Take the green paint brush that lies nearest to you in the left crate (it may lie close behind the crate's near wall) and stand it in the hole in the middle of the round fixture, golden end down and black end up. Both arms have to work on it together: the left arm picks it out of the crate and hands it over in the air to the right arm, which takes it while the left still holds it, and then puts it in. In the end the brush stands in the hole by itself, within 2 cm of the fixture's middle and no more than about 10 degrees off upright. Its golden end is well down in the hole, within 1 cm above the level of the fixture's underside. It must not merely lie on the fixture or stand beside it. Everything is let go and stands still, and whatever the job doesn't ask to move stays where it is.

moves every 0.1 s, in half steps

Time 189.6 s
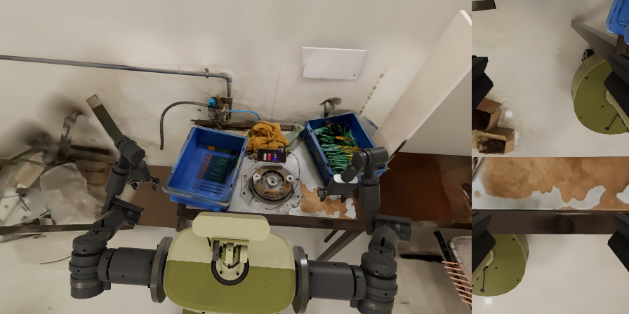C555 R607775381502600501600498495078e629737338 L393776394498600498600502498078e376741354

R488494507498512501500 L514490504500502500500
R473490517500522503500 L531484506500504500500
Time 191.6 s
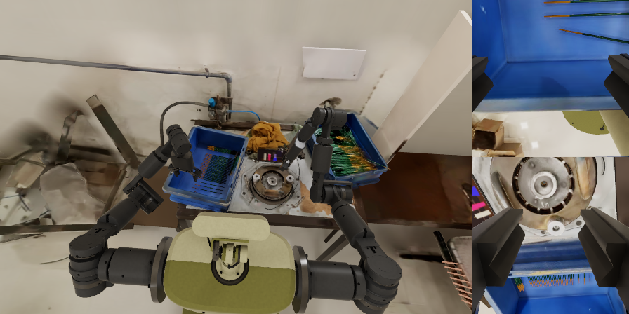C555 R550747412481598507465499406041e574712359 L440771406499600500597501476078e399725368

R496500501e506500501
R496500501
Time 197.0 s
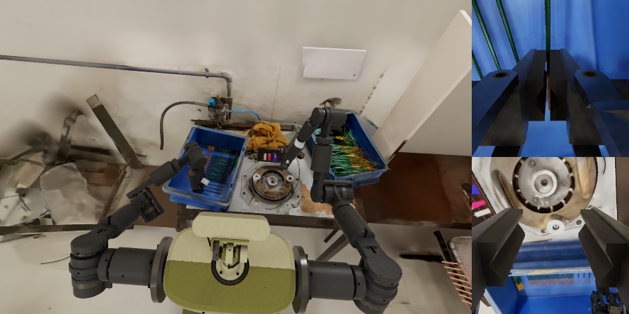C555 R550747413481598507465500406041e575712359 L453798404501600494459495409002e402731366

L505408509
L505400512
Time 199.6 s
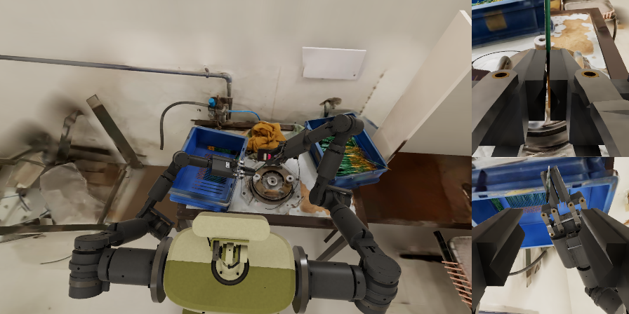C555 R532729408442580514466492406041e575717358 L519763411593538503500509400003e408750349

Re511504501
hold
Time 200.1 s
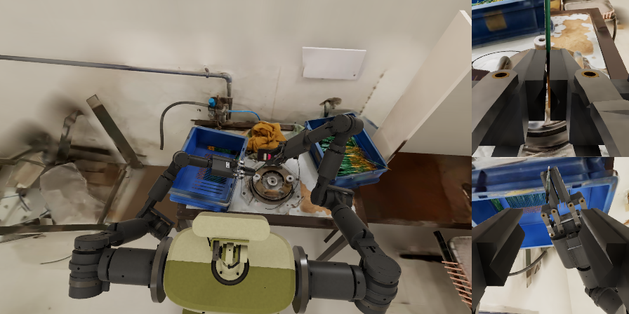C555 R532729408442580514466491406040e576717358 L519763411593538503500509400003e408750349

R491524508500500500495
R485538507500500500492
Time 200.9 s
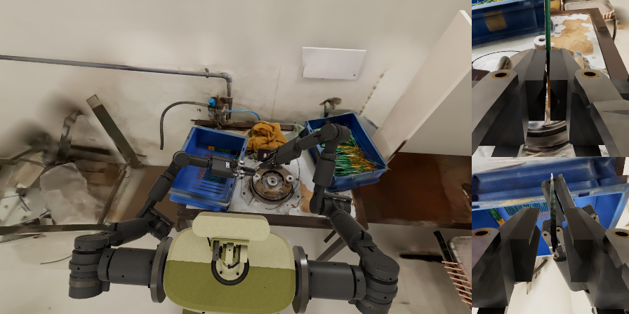C555 R527743410442580514466491406016e576727354 L519763411593538503500509400003e408750349

R500502500500500500492
R500500500500500500494
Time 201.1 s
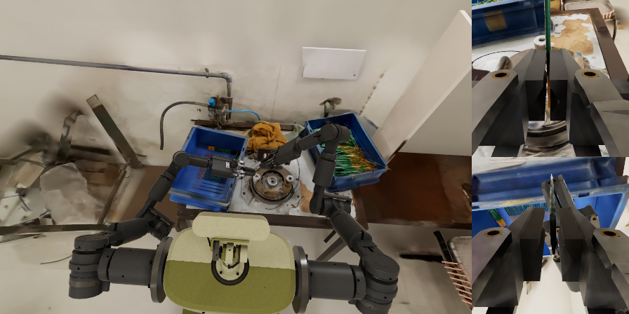C555 R527743410442580514466491406010e576727354 L519763411593538503500509400003e408750349

R500500500500500500495
R500500500500500500495
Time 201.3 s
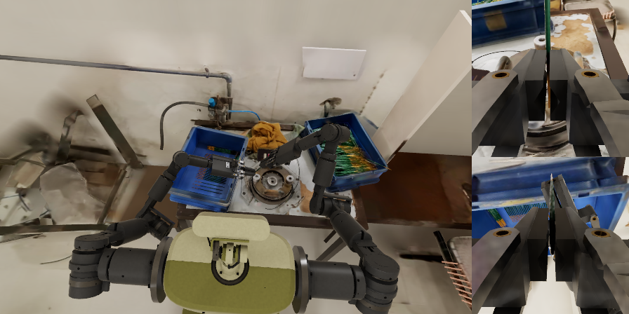C555 R526743410442580514466491406003e576727354 L519763411593538503500508400003e408750349

hold
hold
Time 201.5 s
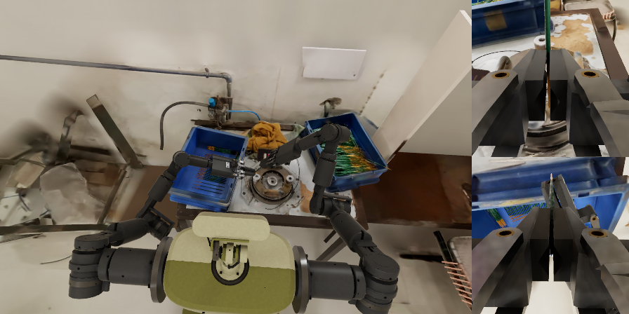C555 R526743410442580514466491406002e576727354 L519762411593538503500508400003e408750349

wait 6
L500500500500500500524
L500500500500500500524
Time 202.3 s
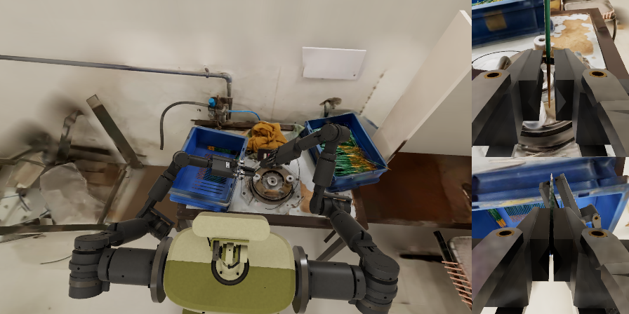C555 R527743410442580514466491406002e576727354 L519763411593538503500508400015e408750349

L500500500500500500518
hold
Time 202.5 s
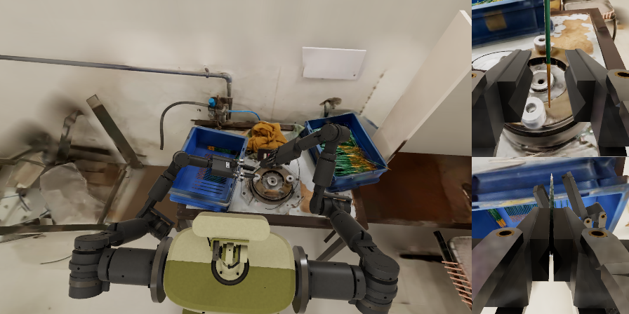C555 R527743410442580514466491406002e576727354 L519763411593538503500508400025e408750349

hold
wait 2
R507502505498500494500 L489496499
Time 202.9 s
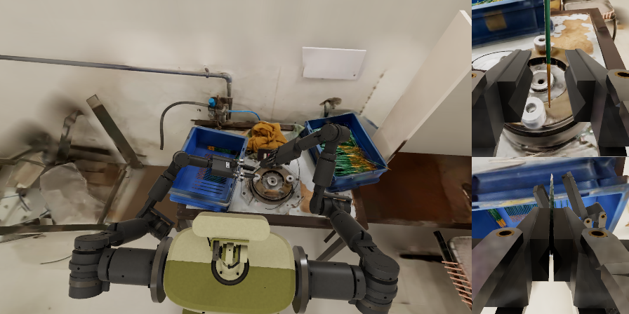C555 R527743410443581513466491406002e576726354 L519762411593538503500509400025e408750349

R515506509498500488500 L479492499
R527510517497498474500 L457484499500500500513
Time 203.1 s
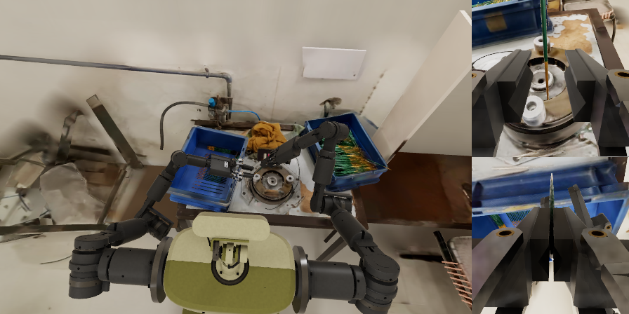C555 R528744411448585512466492406002e577723355 L516761410593538503499509400027e405751349

R542518525495498463500 L439478498500500500513e441502504
R547516529495500460500 L440478500500500500517e441500504
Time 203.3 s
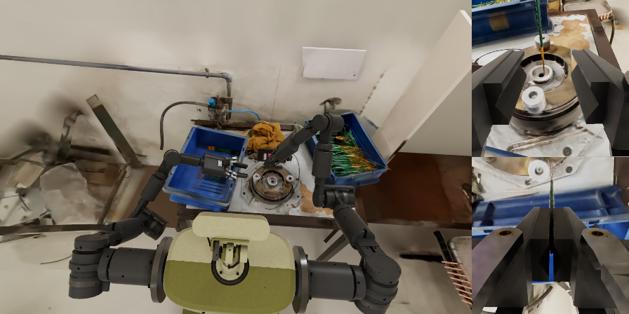C555 R533746414461592510465495406002e578717358 L509759410593538503500509400037e400751349

R547518526494500461500 L443480500500498500510
R539526519496498470500 L460486499500500500509
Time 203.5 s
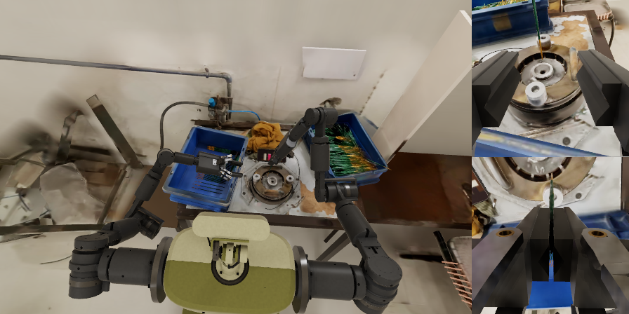C555 R538749417474596508465498406002e578711360 L504756410593537503500509400044e396751349

R531530516496498480500 L477494501500500500505
R523534509497500490500 L492496499
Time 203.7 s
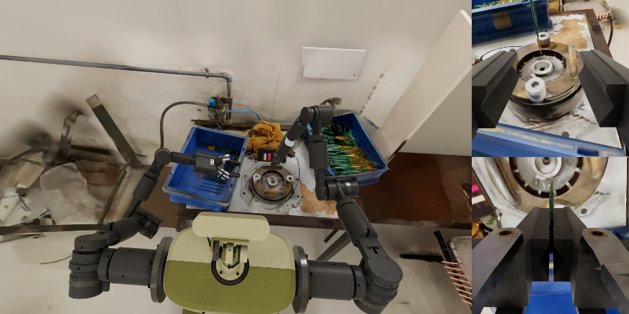C555 R541752418480598506465499406002e578710360 L502756410593537503500509400047e395751349

R515534506
R508526501
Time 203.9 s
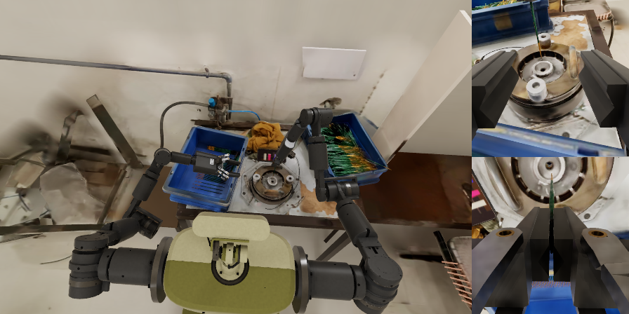C555 R543756419481598506465499406002e579711360 L502755410593537503500509400047e395751349

R506516501e516510500
R503506500e513504500
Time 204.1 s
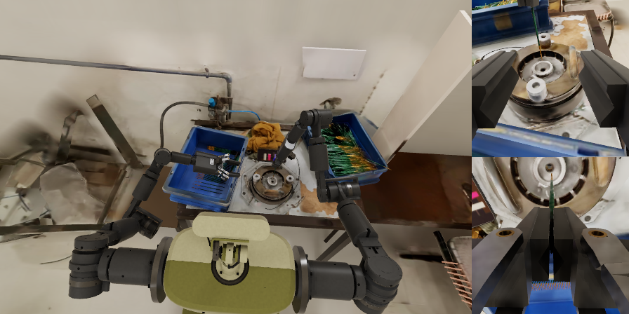C555 R543757419481598506466499406002e580712360 L502755410593537503500509400047e395751349

hold
hold
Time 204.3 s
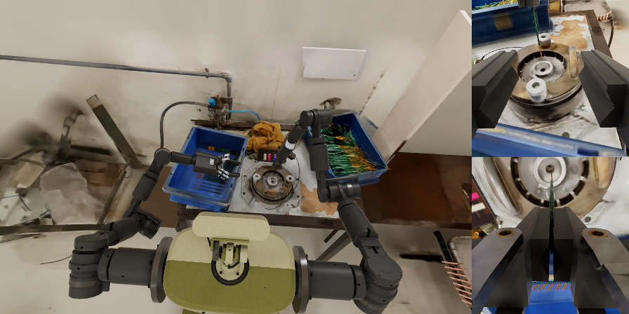C555 R543757419481598506466499406002e580712360 L502755410593537503500509400047e395751349

hold
R500506500
R501514502
R501524502
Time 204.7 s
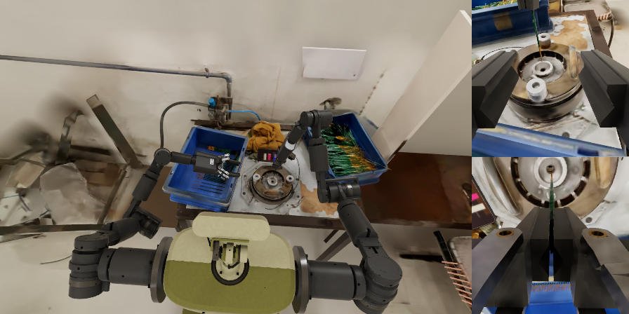C555 R543758419481598506465499406002e580713360 L502755410593537503500509400047e395751349

R501530502
R501534502
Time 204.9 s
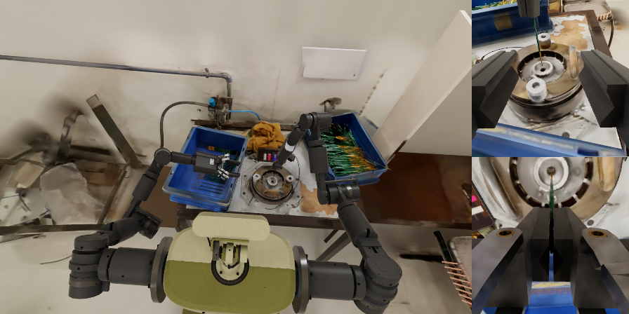C555 R543762419481598506465499406002e581716359 L502755410593537503500509400047e395751349

R500536500
R500536500
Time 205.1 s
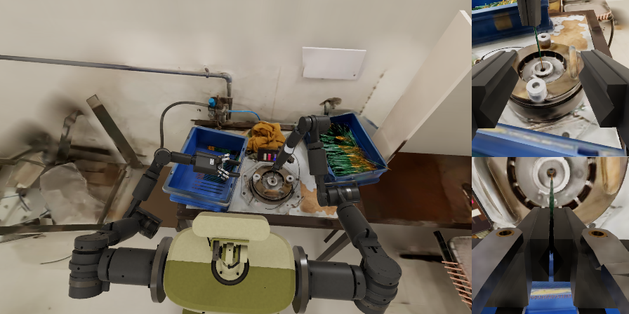C555 R543766419481598506465499406002e581718358 L502755410593537503500509400047e395751349

R500536500
R500536500
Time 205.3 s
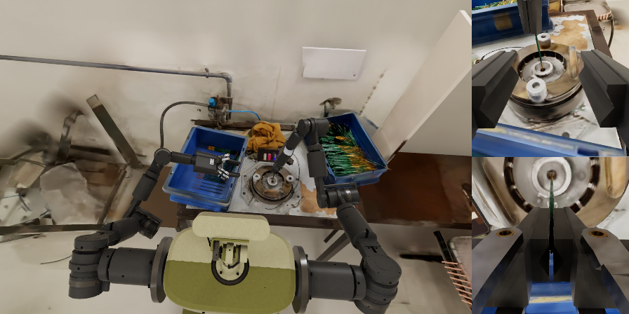C555 R543770419481598506465499406002e581720357 L502755410593537503500509400047e395751349

R502534499
R502528499
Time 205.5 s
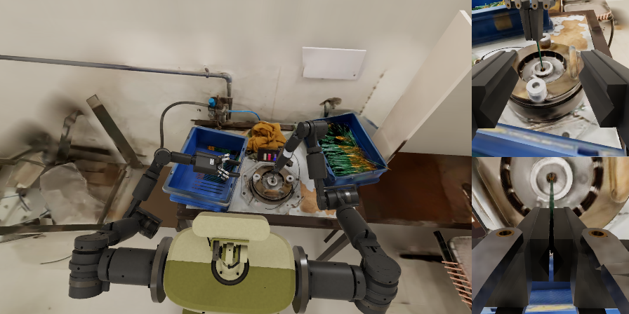C555 R543773419481598506465499406002e581722356 L502755410593537503500509400047e395751349

R500524500
R500516500
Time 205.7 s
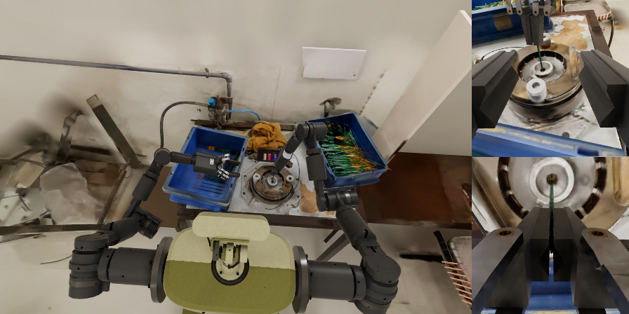C555 R543776419480598506465499406002e582723356 L502755410593537503500509400047e395751349

R500510500
R500504500
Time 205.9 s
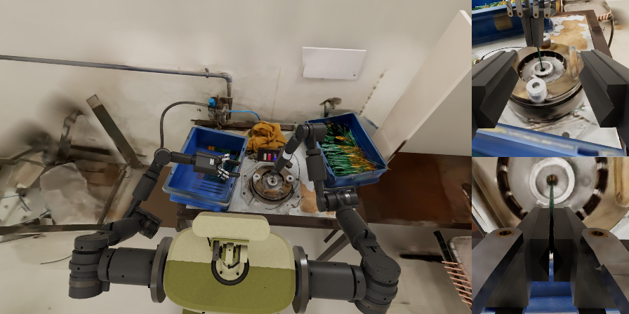C555 R543776419480598506465499406002e582724356 L502755410593537503500509400047e395751349

hold
hold
hold
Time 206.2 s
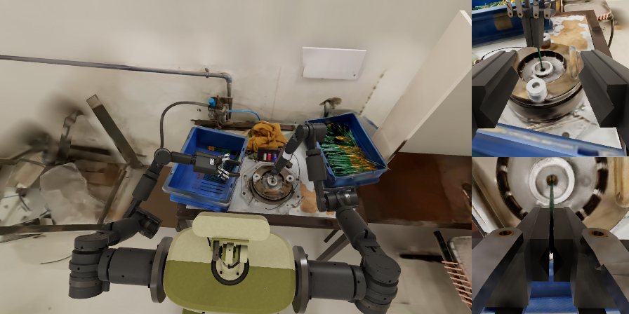C555 R543776419480598506465499406002e582724356 L502755410593537503500509400047e395751349

R500500500500500500532
R499500498500500500532
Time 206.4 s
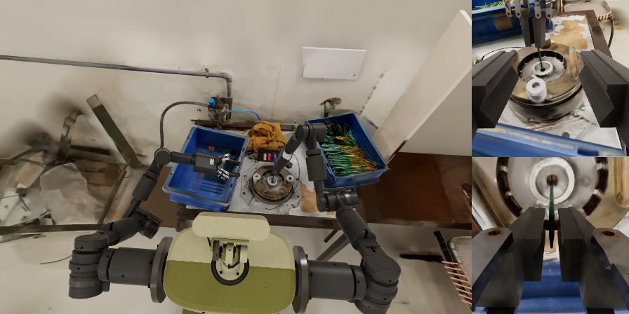C555 R543776419480598506465499406009e582724356 L502755410593537503500509400047e395751349

R500500500500500500524
R500500500500500500507
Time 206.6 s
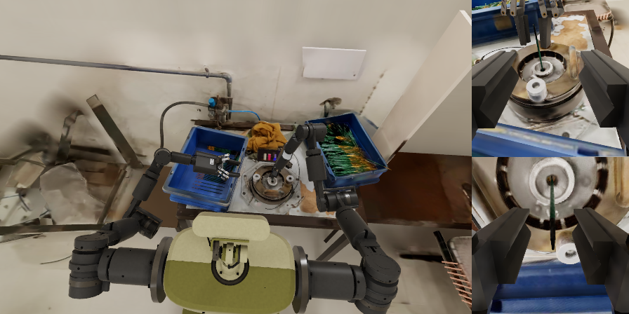C555 R543776419480598506465499406032e582724356 L502755410593537503500509400047e395751349

hold
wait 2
R503486500
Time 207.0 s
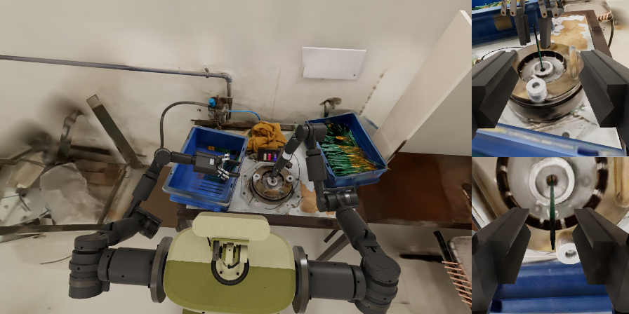C555 R543776419481598506465499406032e582723356 L502755410593537503500509400047e395751349

R503472500
R509442498
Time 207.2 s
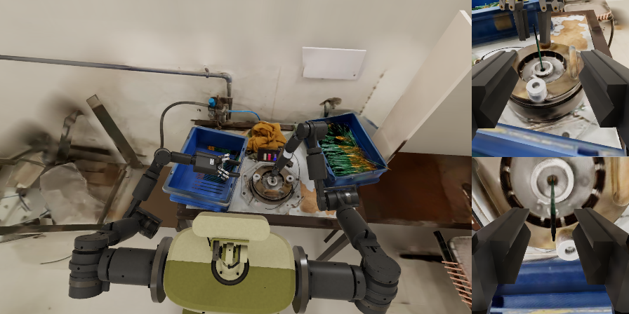C555 R544774419481598506466499406032e582723356 L502755410593537503500509400047e395751349

R515416496
R531416490
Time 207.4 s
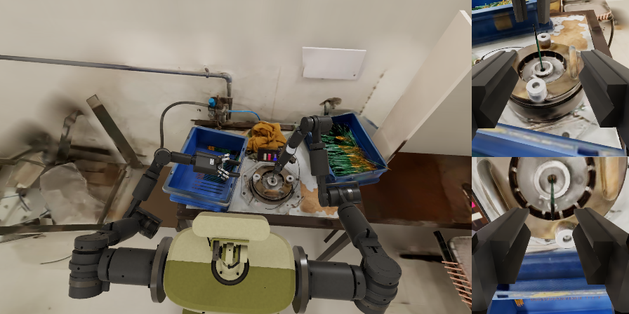C555 R546763418481598506466499406032e583717358 L502755410593537503500509400047e395751349

R544426484
R535450489
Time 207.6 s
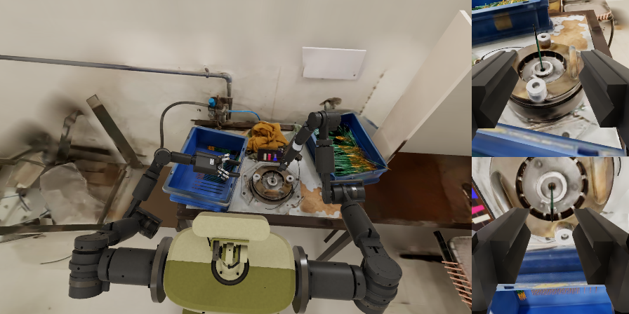C555 R550757417481598506465499406032e585715359 L502755410593537503500509400047e395751349

R521470493
R509486495
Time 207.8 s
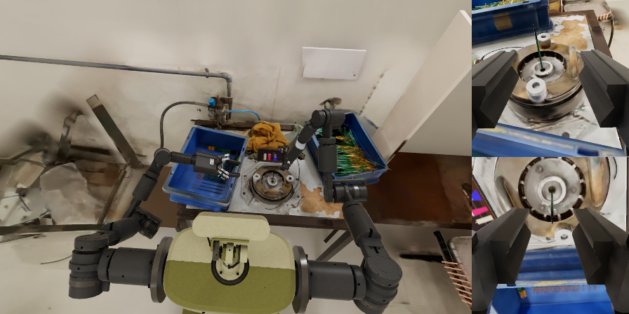C555 R552754416481598506465499406032e586714360 L502755410593537503500509400047e395751349

R503498497
hold
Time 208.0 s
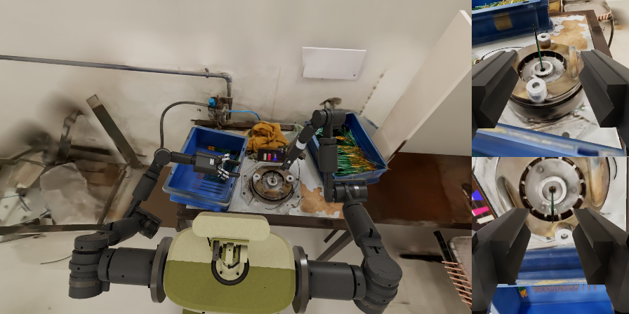C555 R553753416481598507465500406032e587713360 L502755410593537503500509400047e395751349

hold
hold
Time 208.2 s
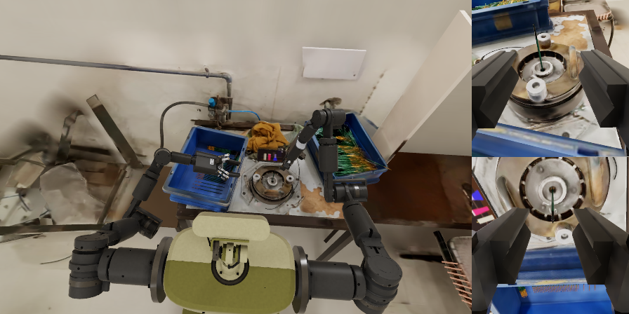C555 R553753416481598507465500406032e587713360 L502755410593537503500509400047e395751349

hold
hold
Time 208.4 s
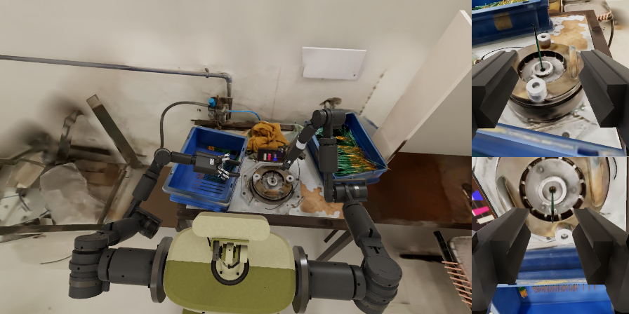C555 R553753416481598507465500406032e587713360 L502755410593537503500509400047e395751349

hold
hold
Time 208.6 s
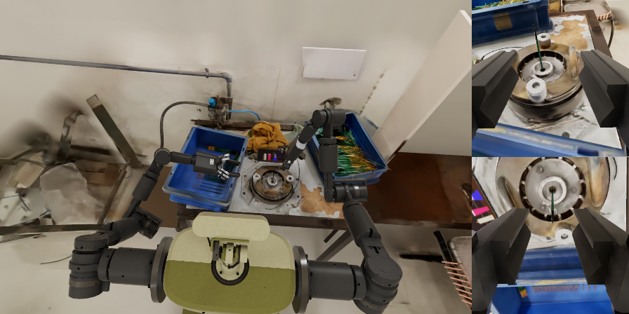C555 R553753416481598507465500406032e587713360 L502755410593537503500509400047e395751349

hold
hold
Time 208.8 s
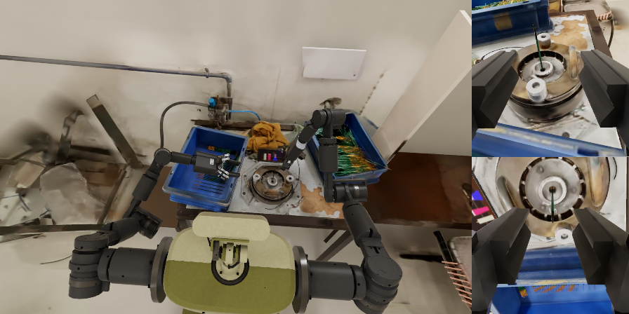C555 R553753416481598507465500406032e587713360 L502755410593537503500509400047e395751349

hold
hold
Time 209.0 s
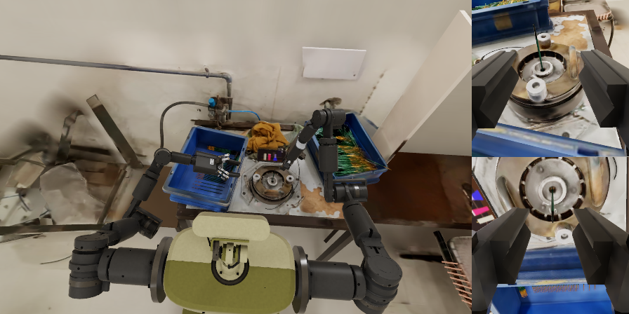C555 R553753416481598507465500406032e587713360 L502755410593537503500509400047e395751349

hold
hold
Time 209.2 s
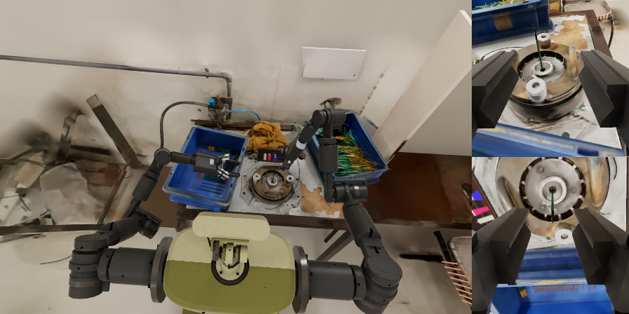C555 R553753416481598507465500406032e587713360 L502755410593537503500509400047e395751349

done
